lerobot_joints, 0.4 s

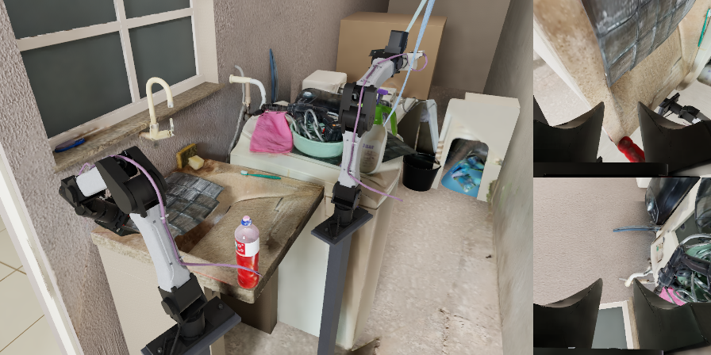R joints -78 87 101 -27 -28 78, 197 -709 449, 64 -75 -20, -21 8 -98, 39. L joints 8 109 77 -46 43 -8, 366 239 96, 25 -65 -71, 10 -72 69, 43. Camera -551 606 795, 61 -61 -51, -71 -71 0
{"right_j1.pos": -77.5, "right_j2.pos": 87.3, "right_j3.pos": 101.0, "right_j4.pos": -26.7, "right_j5.pos": -27.6, "right_j6.pos": 77.7, "right_grip.pos": 45, "left_j1.pos": 7.7, "left_j2.pos": 109.1, "left_j3.pos": 77.2, "left_j4.pos": -46.1, "left_j5.pos": 43.0, "left_j6.pos": -8.5, "left_grip.pos": 50}

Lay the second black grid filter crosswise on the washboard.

{"right_j1.pos": -84.0, "right_j2.pos": 91.0, "right_j3.pos": 103.4, "right_j4.pos": -23.9, "right_j5.pos": -27.7, "right_j6.pos": 79.2, "right_grip.pos": 47, "left_j1.pos": 7.7, "left_j2.pos": 109.1, "left_j3.pos": 77.2, "left_j4.pos": -46.1, "left_j5.pos": 43.0, "left_j6.pos": -8.5, "left_grip.pos": 50}
